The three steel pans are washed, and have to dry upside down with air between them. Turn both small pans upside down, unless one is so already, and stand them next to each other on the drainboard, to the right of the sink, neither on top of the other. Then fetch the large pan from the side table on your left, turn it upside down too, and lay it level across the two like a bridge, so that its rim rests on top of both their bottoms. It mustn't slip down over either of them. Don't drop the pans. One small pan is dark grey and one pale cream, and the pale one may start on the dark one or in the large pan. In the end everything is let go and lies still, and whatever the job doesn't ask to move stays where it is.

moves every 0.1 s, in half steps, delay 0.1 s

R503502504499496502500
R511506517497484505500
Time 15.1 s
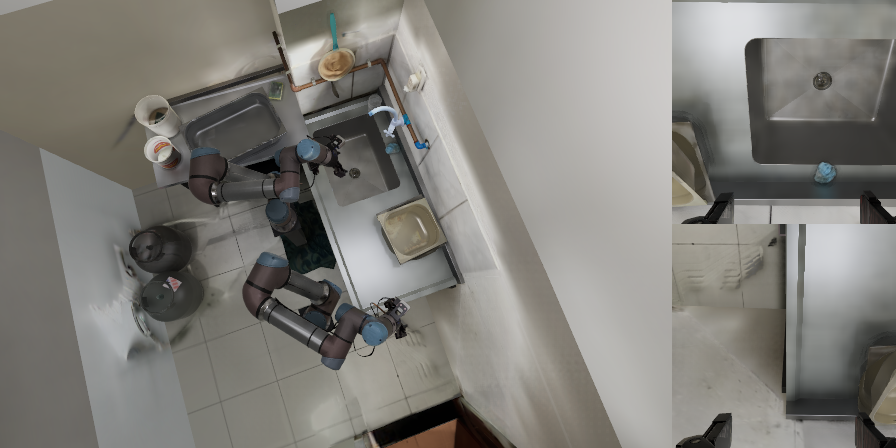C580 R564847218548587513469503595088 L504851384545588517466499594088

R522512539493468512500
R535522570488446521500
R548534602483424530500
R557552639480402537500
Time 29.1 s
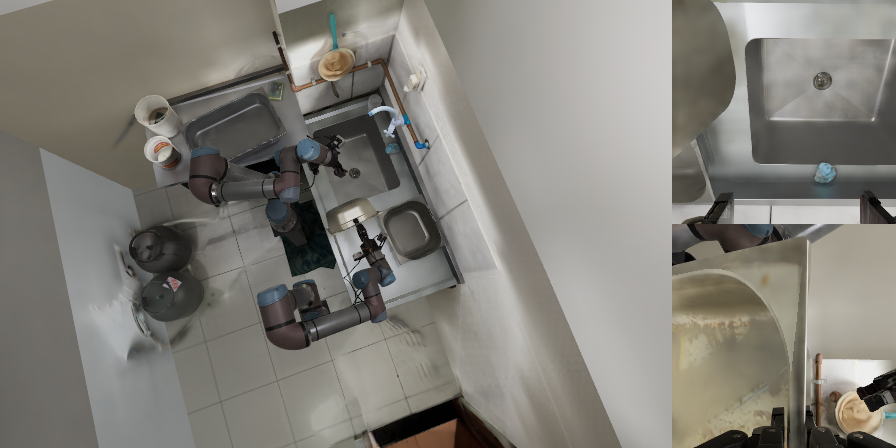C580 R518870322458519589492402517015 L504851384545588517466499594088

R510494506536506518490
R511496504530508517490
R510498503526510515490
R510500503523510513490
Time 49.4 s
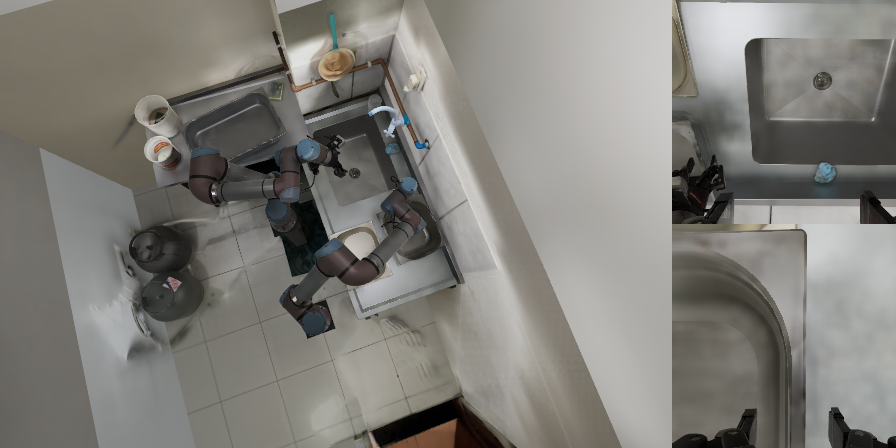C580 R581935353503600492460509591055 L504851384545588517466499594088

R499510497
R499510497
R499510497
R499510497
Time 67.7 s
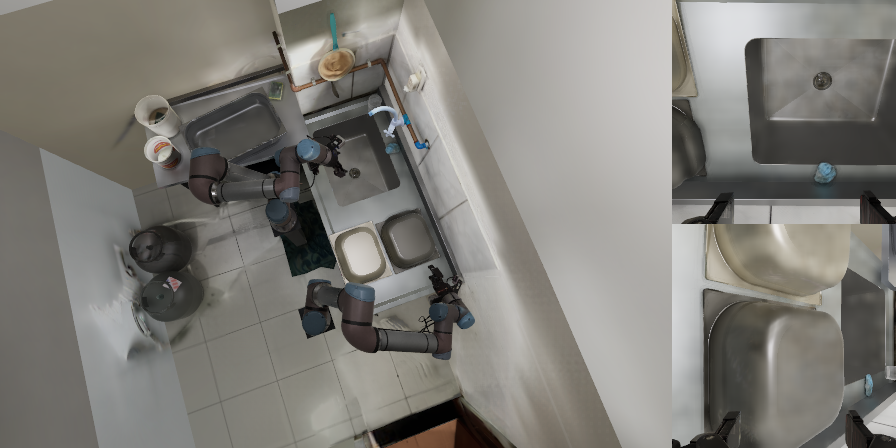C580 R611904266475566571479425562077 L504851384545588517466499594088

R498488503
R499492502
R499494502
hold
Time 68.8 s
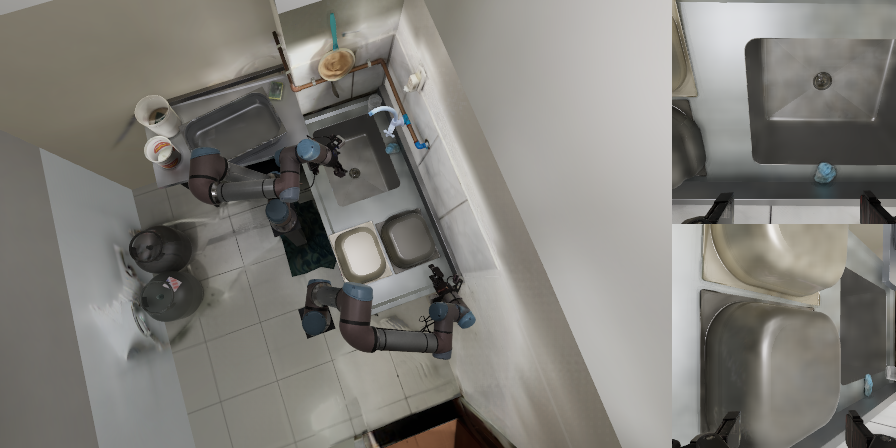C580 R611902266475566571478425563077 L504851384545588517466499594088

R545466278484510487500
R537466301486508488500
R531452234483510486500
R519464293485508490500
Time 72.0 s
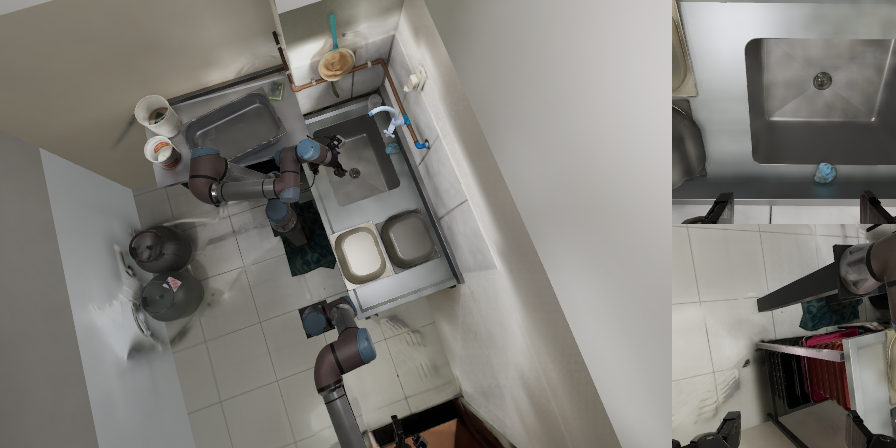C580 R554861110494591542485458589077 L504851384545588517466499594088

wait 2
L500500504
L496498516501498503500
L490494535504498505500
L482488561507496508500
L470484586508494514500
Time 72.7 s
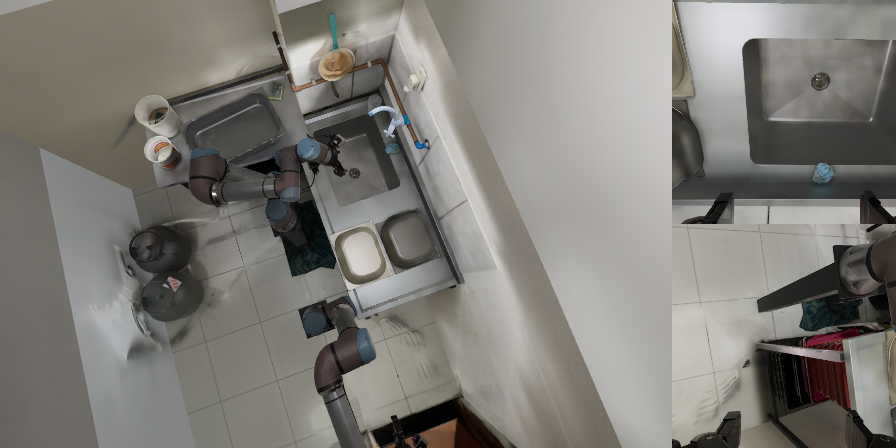C580 R554861110494591542485458589077 L504851386544588517466499594088

L458482612511494517500
L445480636511492522500
L426478658510492526500
L406476677509490530500
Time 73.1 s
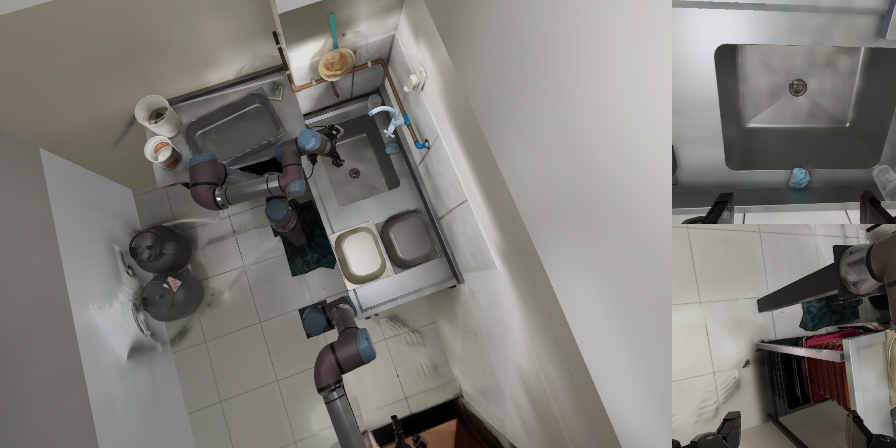C580 R554861110494591542485458589077 L500849398537590522464492593088

L382476691506490531500
L359478701502490533500
L333482707499490534500
L361486659497492526500
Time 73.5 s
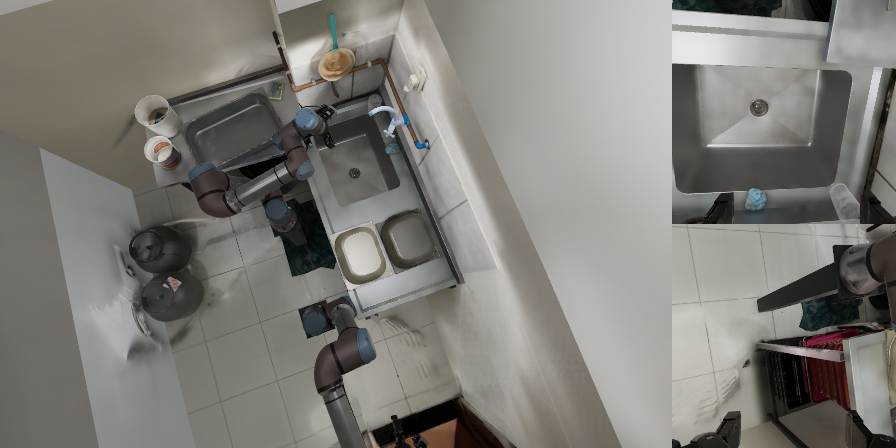C580 R555861110494591542485458589077 L487846421525593526461485591088

L339490658494492527500
L315492656491492525500
L278494660488490525500
L316496625489492519500
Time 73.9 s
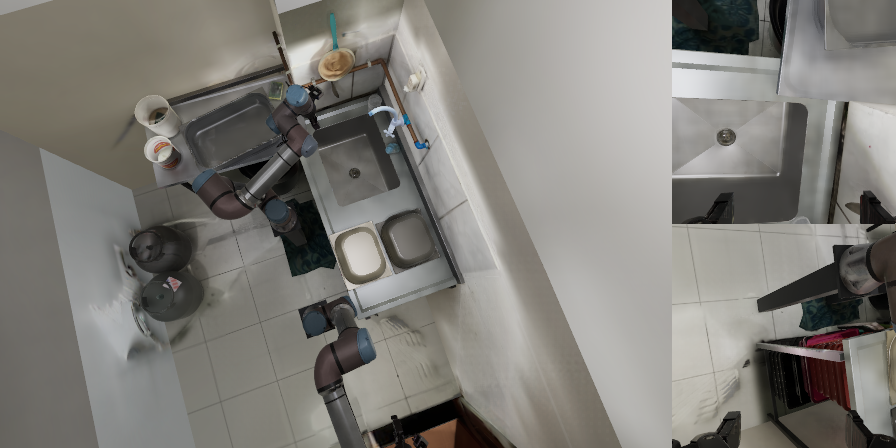C580 R555861110494591542485458589077 L468845441513596525460482590088

L290500619488492518500
L265504610484492516500
L309504584486494513500
L280506579484494512500
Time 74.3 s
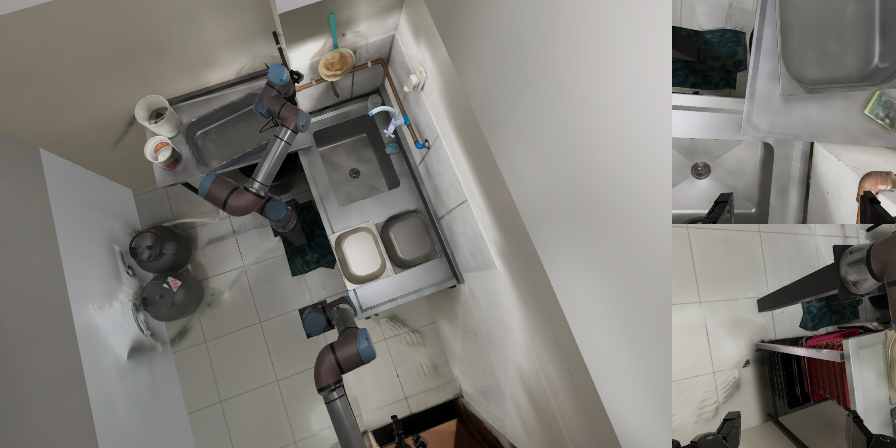C580 R555861110494591542485458589077 L443844456504598520459483589088

L257510566483494509500
L302508548485496506500
L277510539484494505500
L263514524482494504500
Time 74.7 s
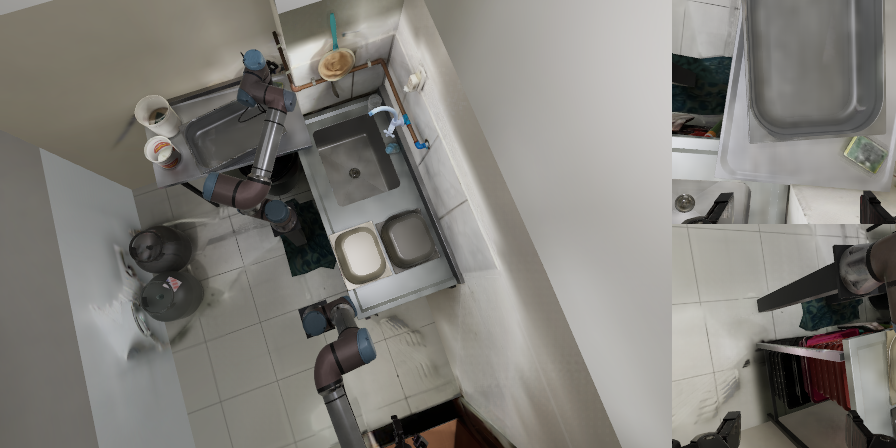C580 R555861110494591542485458589077 L417845465499599514457487589088

L243516510483494502500
L295514503486496501500
L294516491487496499500
L305516481488496498500
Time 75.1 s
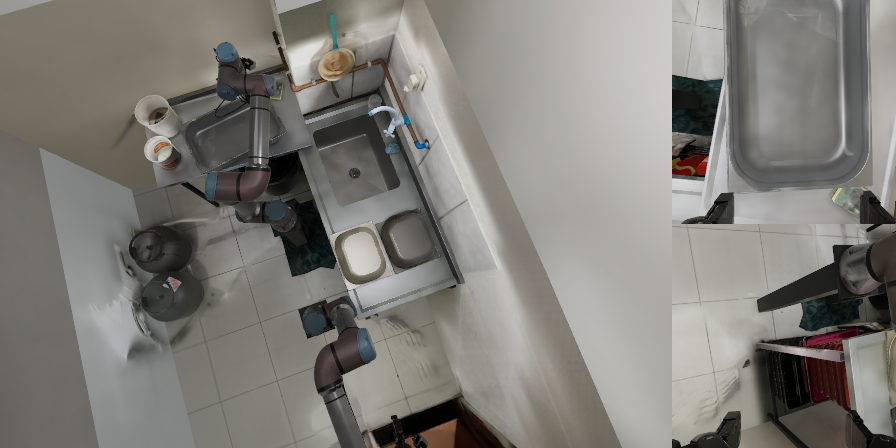C580 R555861110494591542485458589077 L386847467498600507455493589088

L307518473489494496500
L319516468489496496500
L347516467491496495500
L387512474493498496500
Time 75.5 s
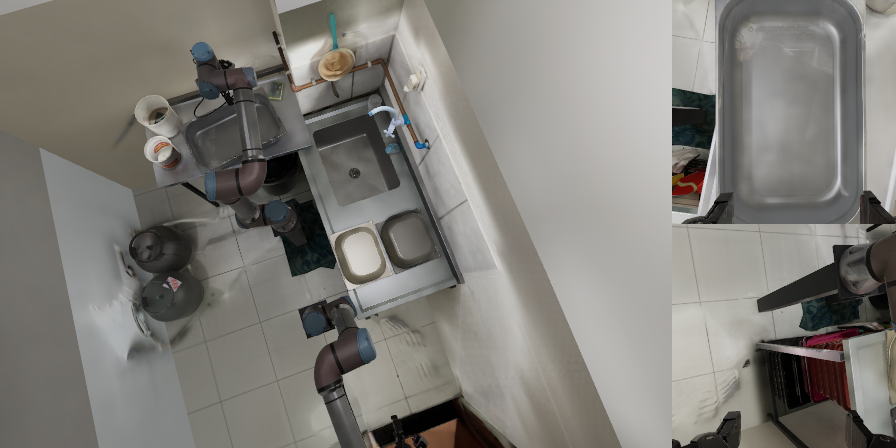C580 R555861110494591542485458589077 L367849465499600502454497589088

L427508480
L458504488
L479502493
L490502497
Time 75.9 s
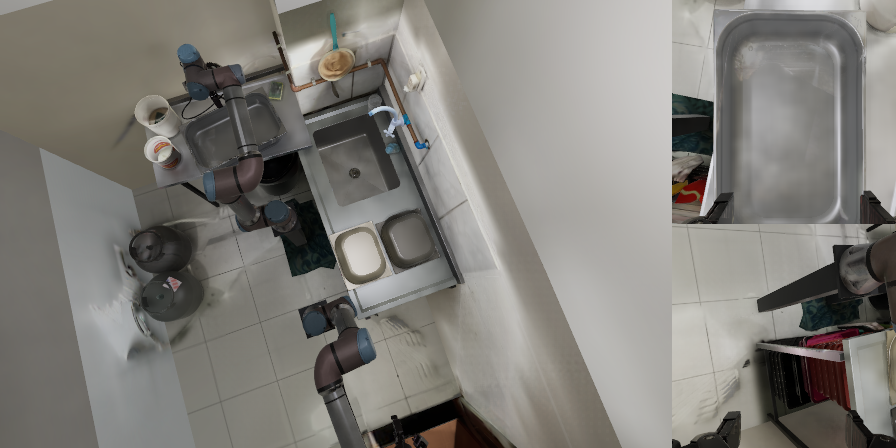C580 R555861110494591542485458589077 L356850462500600500453500588088

L494500499
hold
hold
hold
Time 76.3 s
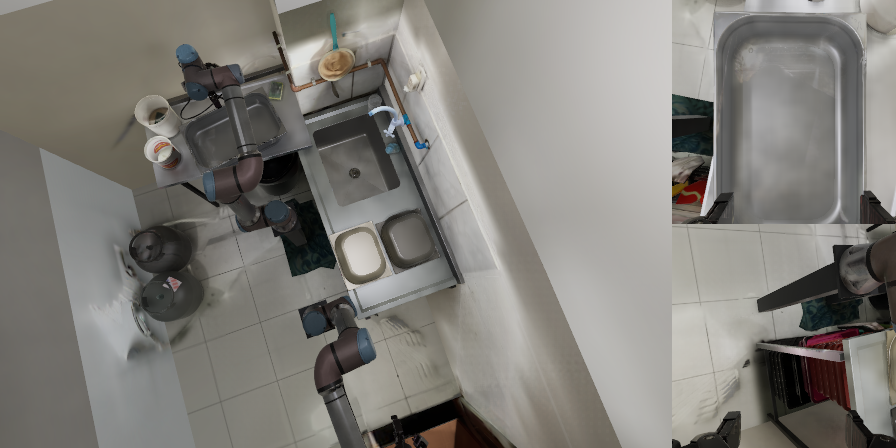C580 R555861110494591542485458589077 L355850462500600500453500588088

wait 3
L491524520
L466586570497500498500
L431678633493500496500
L435668622493500496500
L410744654491500495500
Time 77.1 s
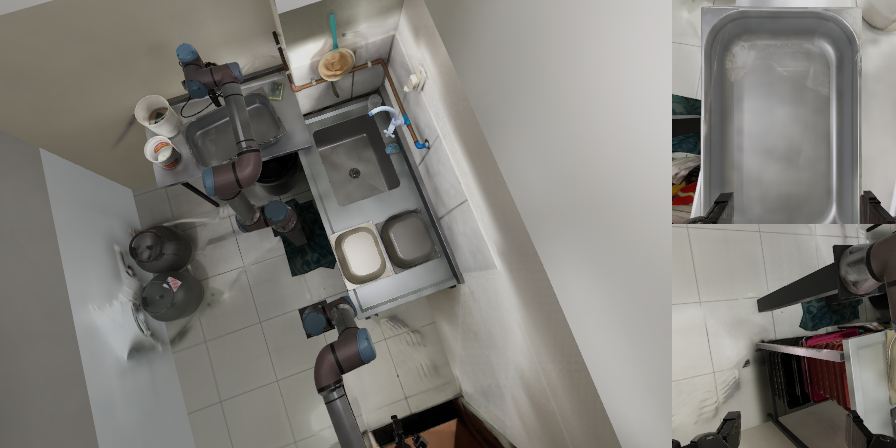C580 R555861110494591542485458589077 L351859469501600498453502588088

L430692614495500497500
L412752625493500496500
L433696591495500497500
L428726588493500496500
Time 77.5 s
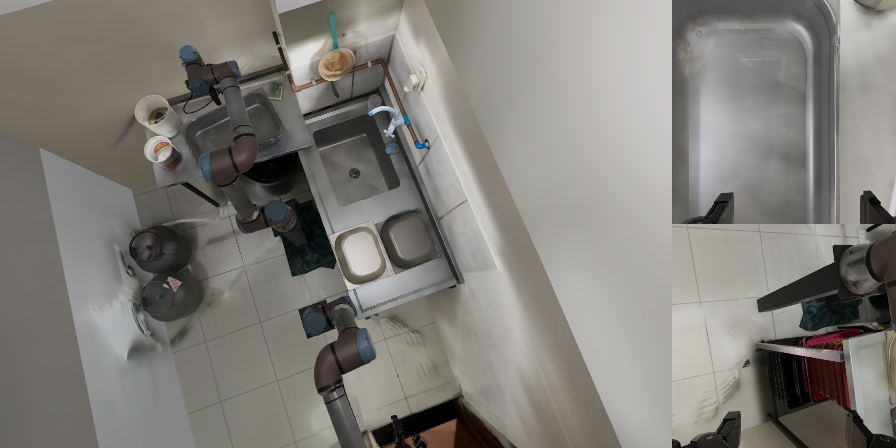C580 R555861110494591542485458589077 L342885485503600495453505588088

L439702569493500496500
L454654550
L469602531
L484556516
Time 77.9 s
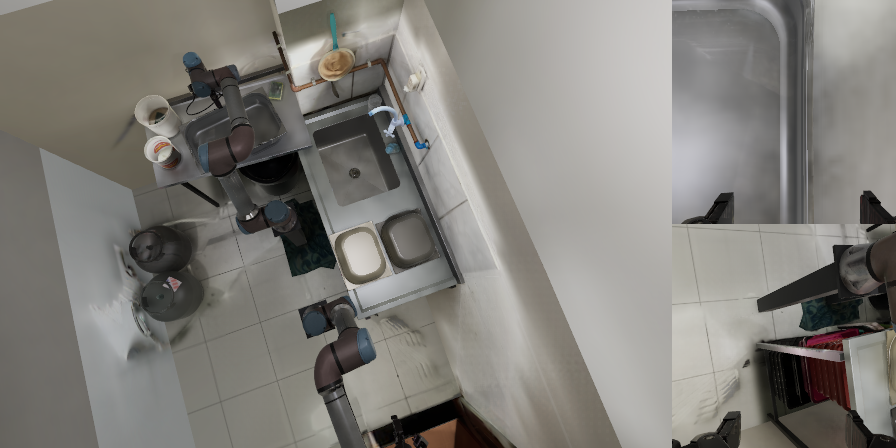C580 R555861110494591542485458589077 L334908494504600492453509588088

L491528509
L495512504
L498506503
hold
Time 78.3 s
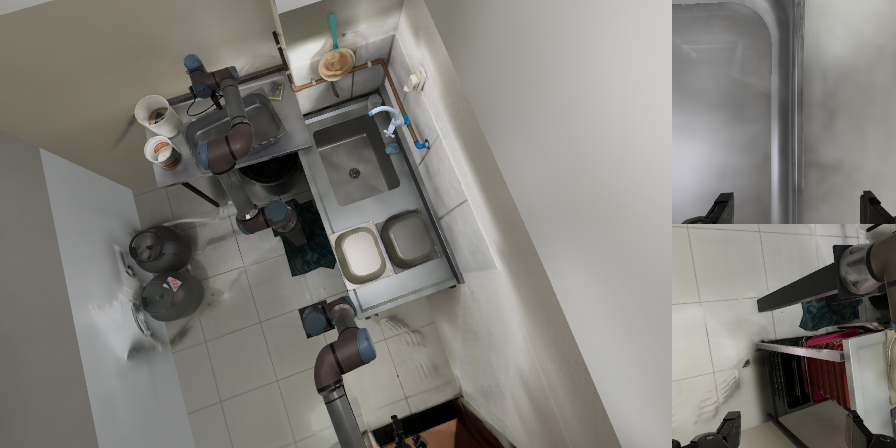C580 R555861110494591542485458589077 L333914495505600492453509588088

hold
hold
hold
hold
L501510498502500501478
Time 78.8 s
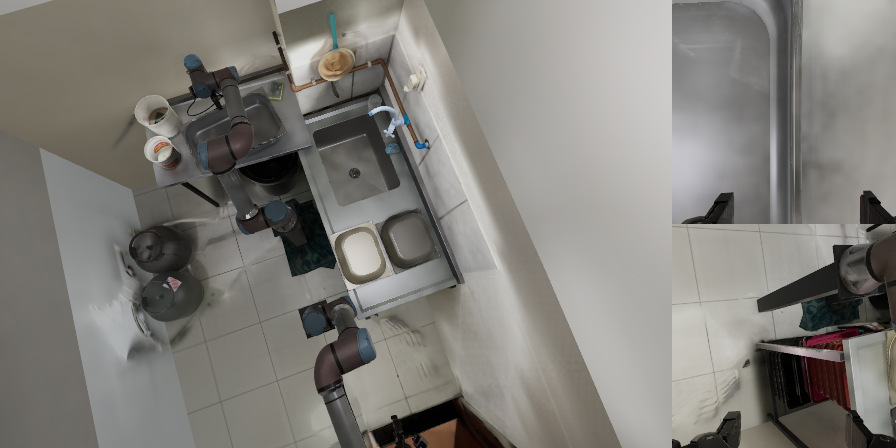C580 R555861110494591542485458589077 L333914495504600492453509588088

L502520497502500501478
L503530495502500501478
L503534495
L503534495500500500492
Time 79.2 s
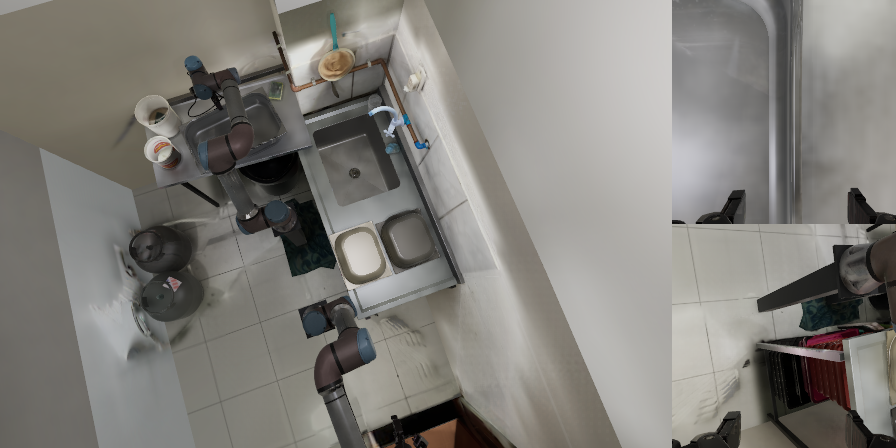C580 R555861110494591542485458589077 L333916495504600492453509588070

L503532495
L504528497
L504528497499500502488
L504528497499500502488
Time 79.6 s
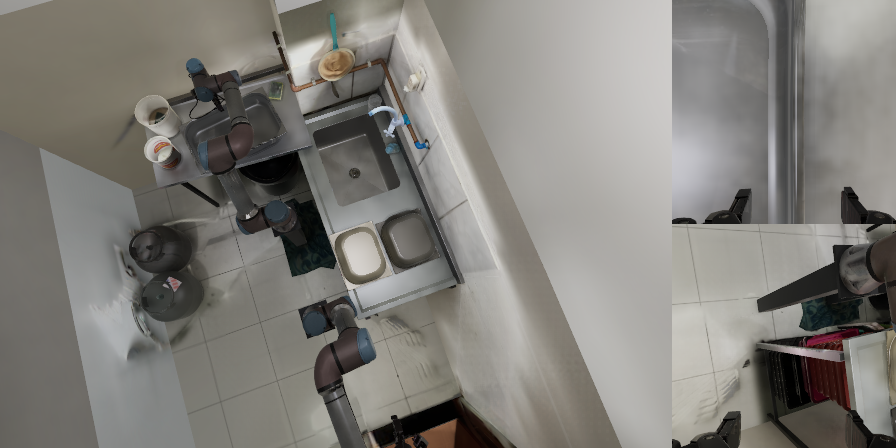C580 R555861110494591542485458589077 L333919495504600493453508588066

L504528497499500502488
L502526497
L502524497
L502522497
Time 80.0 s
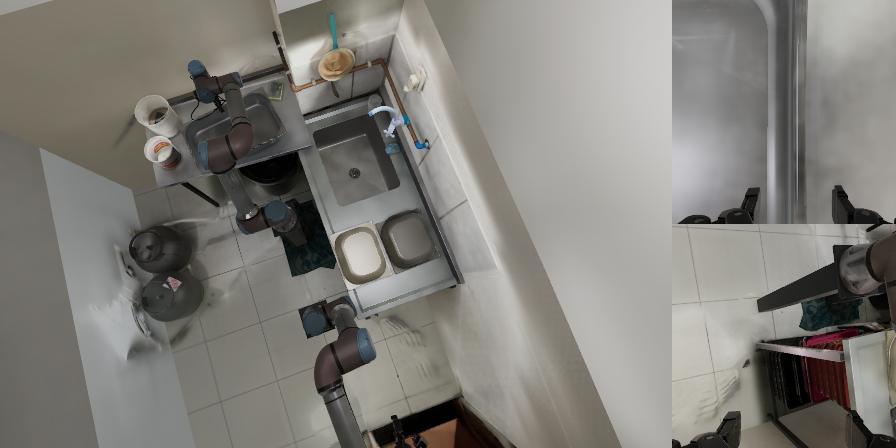C580 R555861110494591542485458589077 L333922495504600493453508588054

L502520497
L502518497
L501516498
L501516498
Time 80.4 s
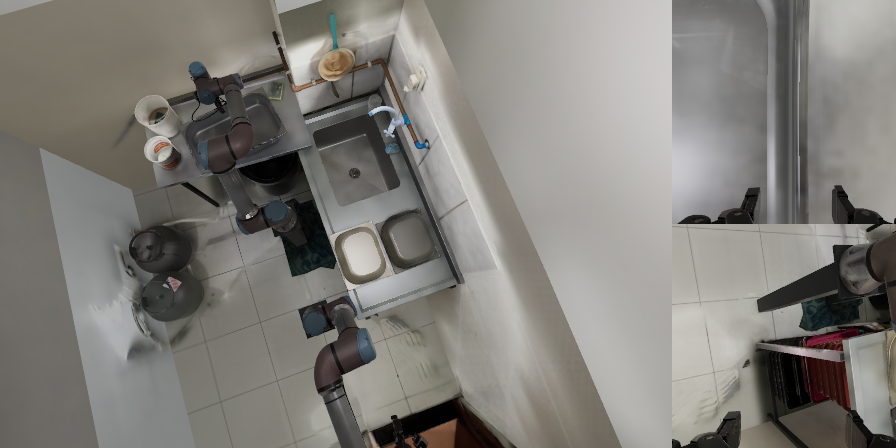C580 R555861110494591542485458589077 L333924494503600493453508588054

L501514498
L503514499
L503512499
L503512499
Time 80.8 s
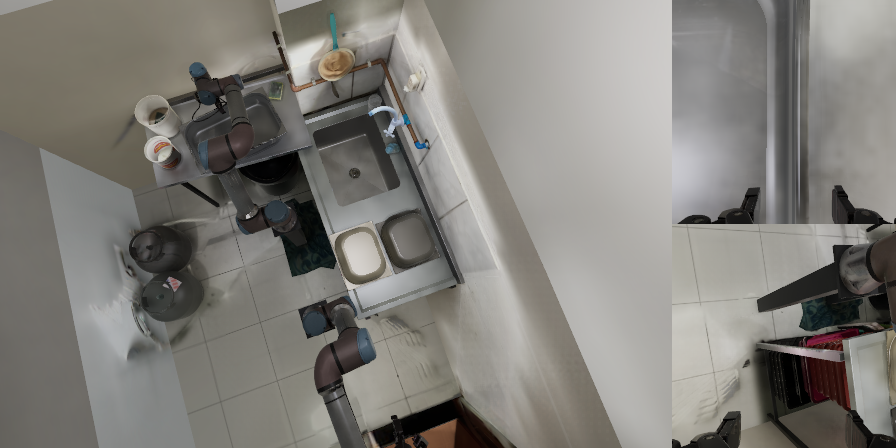C580 R555861110494591542485458589077 L333926494503600493453508588054

L502512497
L502512497
L502512497
L501512498
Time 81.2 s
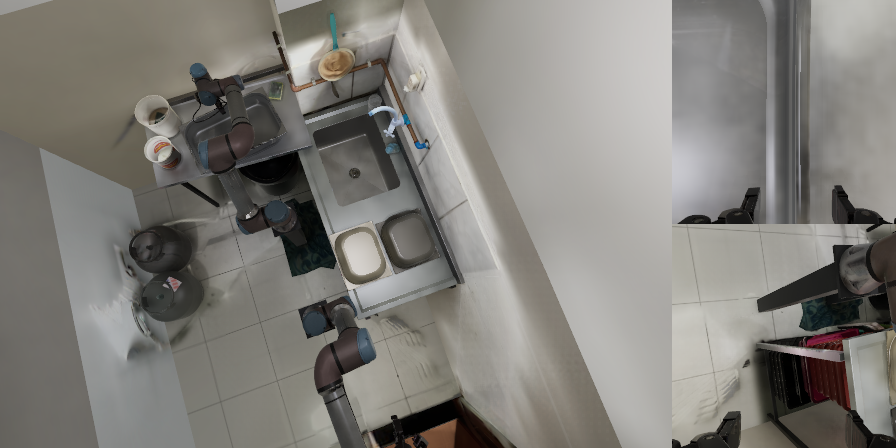C580 R555861110494591542485458589077 L333927494503600493453508588054

L501512498
L501512498
L501510498
L501508498
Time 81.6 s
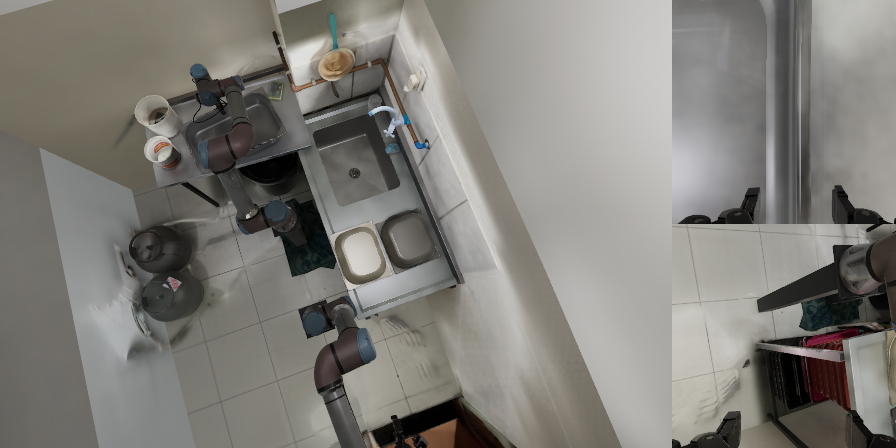C580 R555861110494591542485458589077 L333928494503600493453508588054

L501506498
L501506498
L501504498
hold
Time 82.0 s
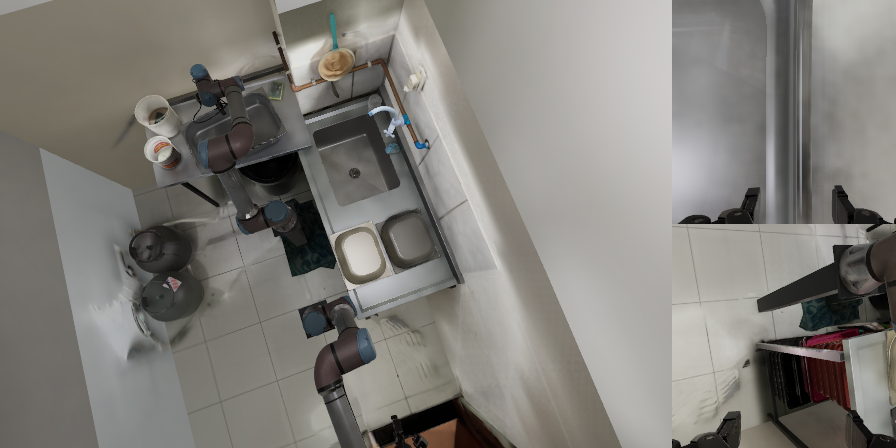C580 R555861110494591542485458589077 L333928494503600493453508588054

hold
hold
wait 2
L500500500500500500460
L500500500500500500460
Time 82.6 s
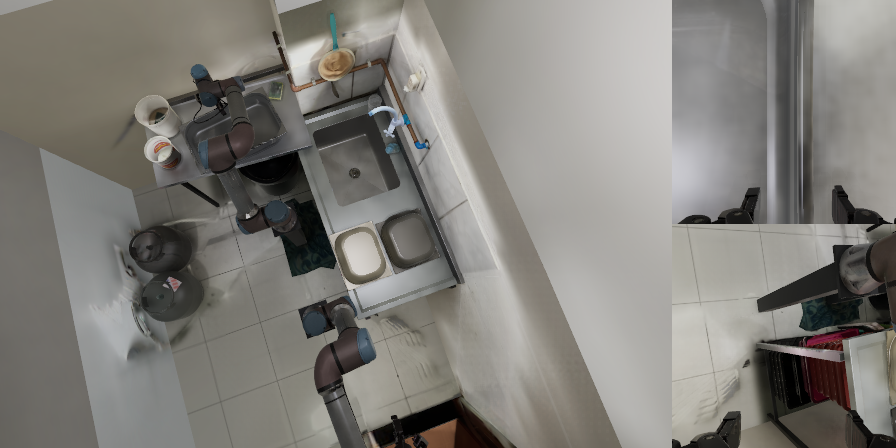C580 R555861110494591542485458589077 L333929494503600492453508588054

L500500500500500500460
hold
L500500500500500500461
L500500500500500500475
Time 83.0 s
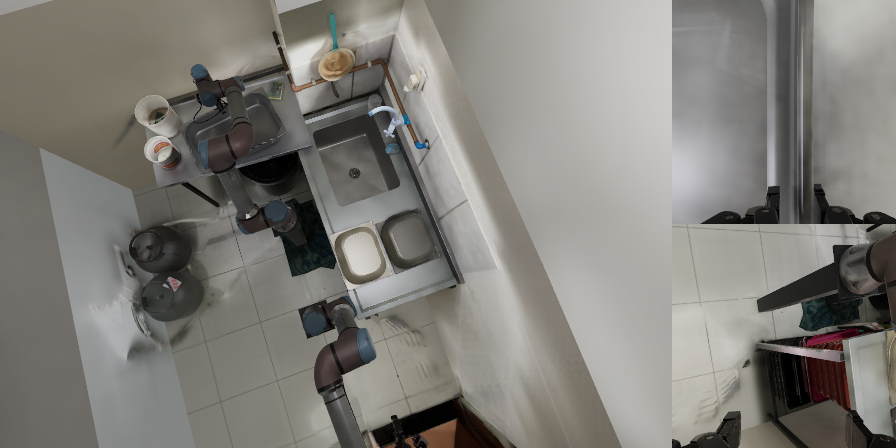C580 R555861110494591542485458589077 L333929494503600492453508588019

L500500500500500500486
L500500500500500500486
L500500500500500500490
L500500500500500500490
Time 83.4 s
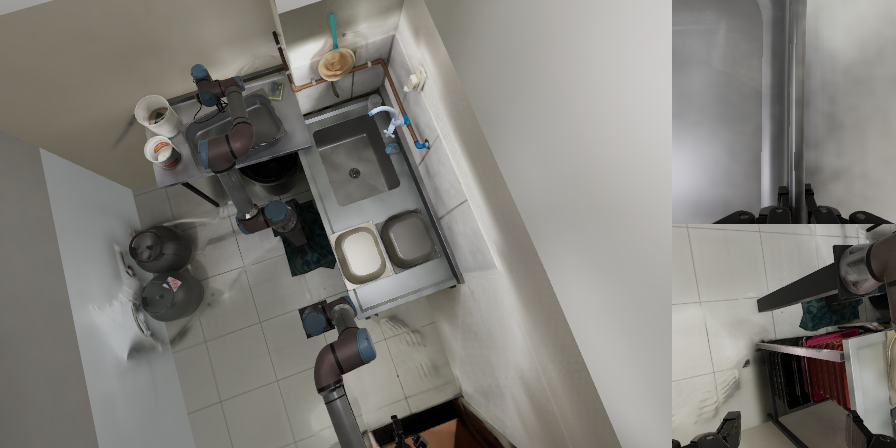C580 R555861110494591542485458589077 L333929494503600492453508588010

L500500500500500500490
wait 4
L502478497508500502490
L504456493517500507490
L509422484529500514490
L513392480539500520490
L520370472548500524490
L524356465553502527490
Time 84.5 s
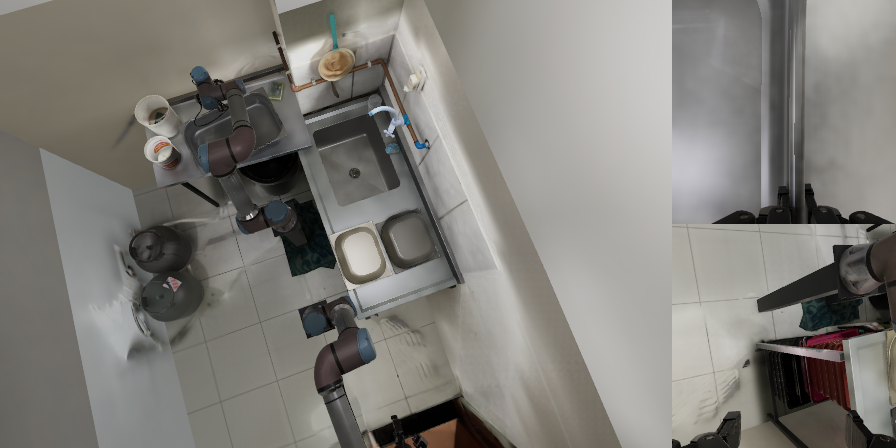C580 R555861110494591542485458589077 L335920492498600504453495588011

L531350457555502528490
L535346453557502529490
L544346446559504530490
L549346440560504529490
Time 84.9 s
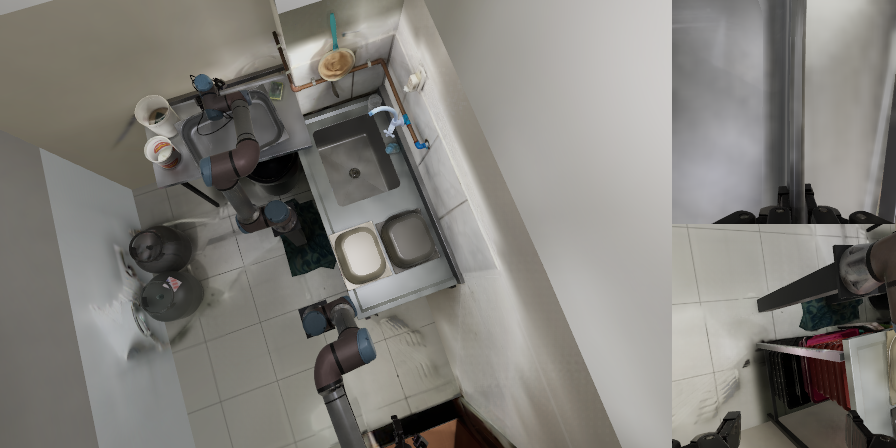C580 R555861110494591542485458589077 L338905488488596524455473585010

L559348430558506528490
L568350423556506527490
L555384439542506519490
L563390432539506517491
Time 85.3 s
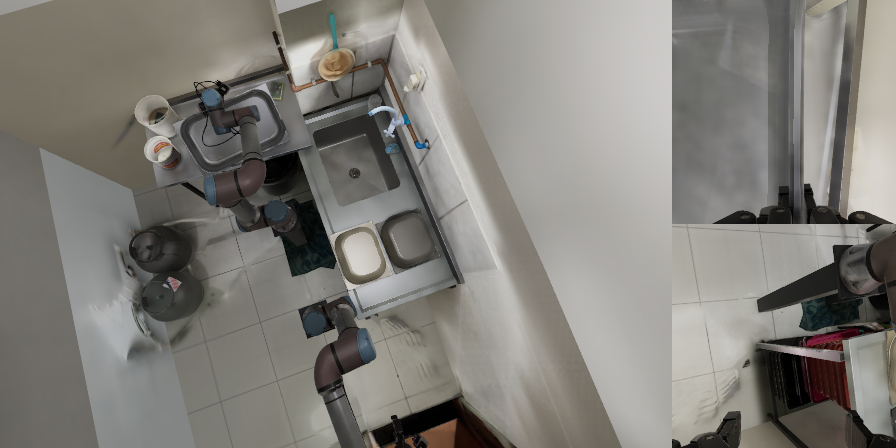C580 R555861110494591542485458589077 L344887480478586545462449577010

L571392425537508516491
L584392411537508516490
L595388399537510516490
L574414420527508513490
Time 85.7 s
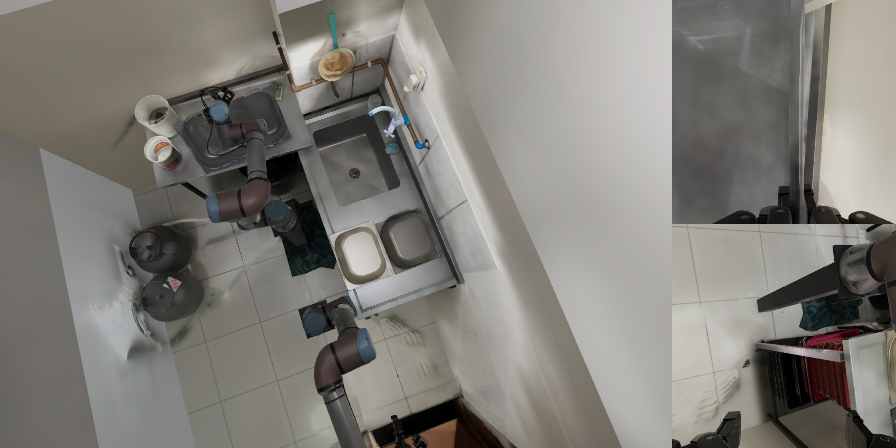C580 R555861110494591542485458589077 L353875471474577558468436570010

L559434435520506509490
L543452451515504506490
L534462459511504504490
L531466465511504504490
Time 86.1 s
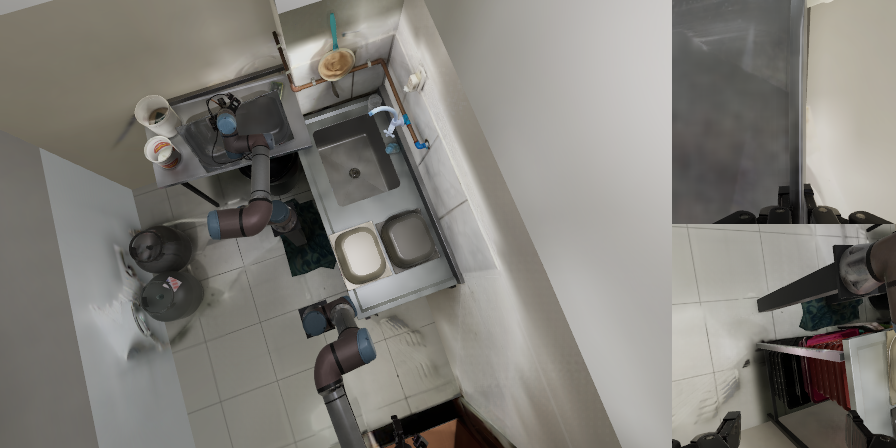C580 R555861110494591542485458589077 L361867462472570566473429564010

L528466465510502503490
L527468467510502503490
L527468467510502503490
L525472471508502502490
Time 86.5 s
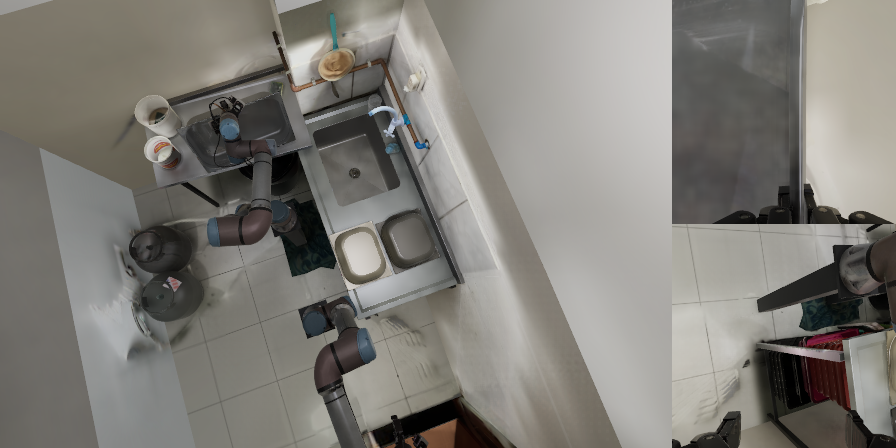C580 R555861110494591542485458589077 L365863458472567569475426562010

L544452449511504504490
L561432427515506506490
L575412411517506507490
L579398402517506507490
